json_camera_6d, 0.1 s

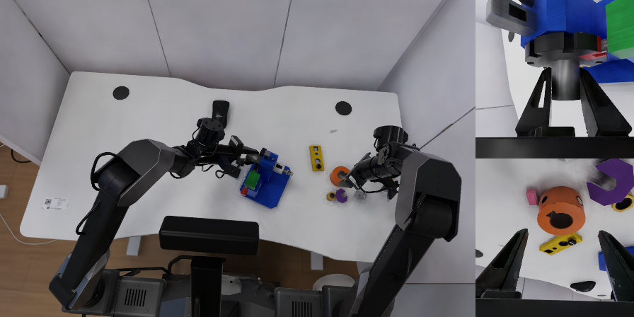R 338 48 933, -19 19 96, -71 65 -27, 75. L 46 -5 924, 86 6 51, -31 85 43, 26. Camera 947, 1 -38 -93
{"right": {"position": [0.338, 0.048, 0.933], "rotation": [0.673, 0.740, -0.009, -0.714, 0.646, -0.268], "gripper": 0.075}, "left": {"position": [0.046, -0.005, 0.924], "rotation": [0.411, 0.526, -0.744, -0.312, 0.849, 0.427], "gripper": 0.026}}

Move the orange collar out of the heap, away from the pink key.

{"right": {"position": [0.336, 0.049, 0.940], "rotation": [0.672, 0.740, -0.012, -0.715, 0.645, -0.269], "gripper": 0.076}, "left": {"position": [0.046, -0.005, 0.924], "rotation": [0.413, 0.526, -0.744, -0.312, 0.848, 0.427], "gripper": 0.014}}
